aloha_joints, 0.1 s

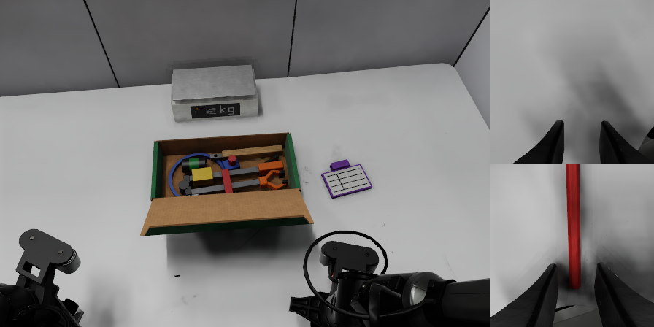R joints 54 92 -28 -20 30 90, 138 -162 16, 16 -7 -99, -31 -95 2, 26. L joints -13 67 -20 -5 35 16, 171 235 72, 19 -12 -97, -51 -86 1, 24. Camera 12 -8 677, 54 -6 -84, -10 -99 0
[-0.232, 1.167, -0.341, -0.085, 0.612, 0.276, 0.24, 0.936, 1.606, -0.490, -0.356, 0.517, 1.572, 0.26]

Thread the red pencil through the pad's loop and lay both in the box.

[-0.232, 1.167, -0.341, -0.085, 0.612, 0.276, 0.25, 0.931, 1.605, -0.476, -0.372, 0.493, 1.581, 0.26]
